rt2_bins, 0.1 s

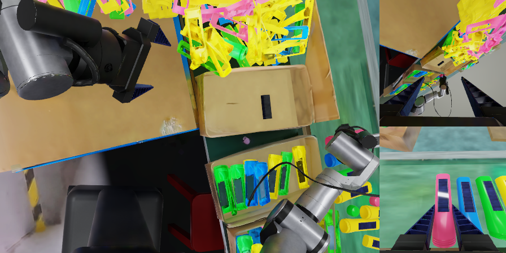R 324 -774 40, 19 -68 -71, -96 -27 1, 42. L 444 -52 263, 19 -65 -74, 86 -25 44, 98. Camera 297 27 853, 4 -26 -96, 7 -96 27

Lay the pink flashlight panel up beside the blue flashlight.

0 128 128 125 128 128 128 185 128 128 128 128 128 128 12
